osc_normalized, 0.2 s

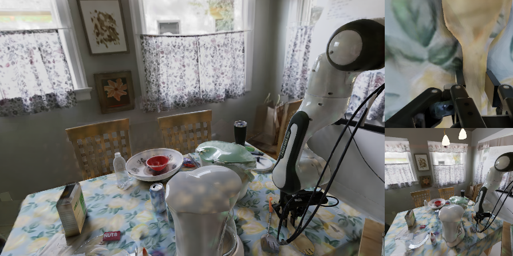R 351 -162 13, -7 6 -100, 68 74 0, 26. Camera 171 558 701, 63 -68 -37, -75 -66 -6

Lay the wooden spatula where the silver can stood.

[-0.004, -0.026, 0.083, 0.001, 0.000, 0.000, 1.00]
